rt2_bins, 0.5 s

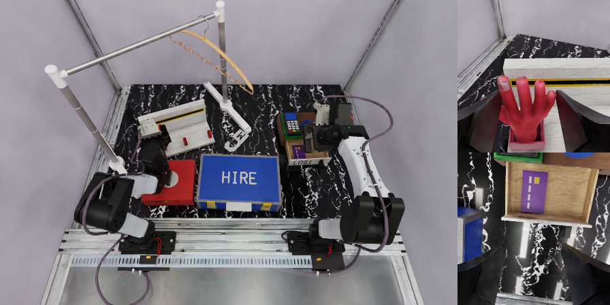R 311 -306 158, 52 9 -85, 15 -99 -1, 67. L 384 310 167, 94 34 6, 34 -94 0, 63. Camera -171 12 947, 50 0 -86, 0 -100 0

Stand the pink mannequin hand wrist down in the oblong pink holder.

0 127 129 128 128 129 126 48 128 128 127 128 128 128 104
